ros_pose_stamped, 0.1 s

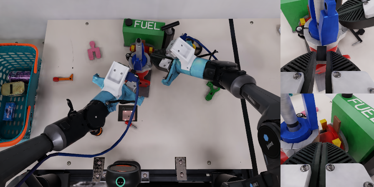R 420 -61 97, 46 76 -46, 86 -51 1, 0. L 346 21 102, 70 -38 -60, -47 -88 1, 16. Camera 106 -15 709, 28 1 -96, 0 -100 -1
right_pose: {position: {x: 0.4195, y: -0.0615, z: 0.0969}, orientation: {x: -0.742, y: -0.425, z: -0.453, w: 0.251}}
right_gripper: {position: 0.0000}
left_pose: {position: {x: 0.3459, y: 0.0210, z: 0.1017}, orientation: {x: 0.869, y: -0.215, z: 0.432, w: 0.112}}
left_gripper: {position: 0.0159}

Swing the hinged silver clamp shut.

right_pose: {position: {x: 0.4186, y: -0.0577, z: 0.0979}, orientation: {x: -0.738, y: -0.428, z: -0.455, w: 0.254}}
left_gripper: {position: 0.0000}
